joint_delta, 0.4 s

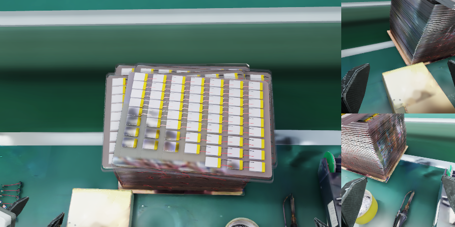R joints 11 -34 -67 -36 33 65 70, 206 -280 212, 85 43 -31, 40 -90 -13, 82. L joints 9 40 70 -38 -32 70 -70, 210 277 209, 85 -42 -31, -40 -91 12, 82. Camera 0 1 925, 51 4 -86, 2 -100 -3

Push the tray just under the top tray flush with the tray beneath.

R434433522528521583468500 L418569460525478592544500
